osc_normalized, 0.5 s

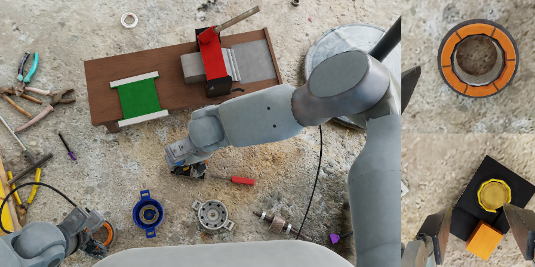R 352 29 70, -7 19 -98, 92 39 1, 50. L 177 291 69, 13 -13 -98, -70 -71 0, 101. Camera 104 7 1197, 29 -2 -96, -5 -100 0

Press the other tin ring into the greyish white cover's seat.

[0.083, 0.046, 0.008, -0.011, 0.000, 0.109, 0.02, 0.000, 0.000, 0.000, 0.000, 0.000, 0.000, -0.99]
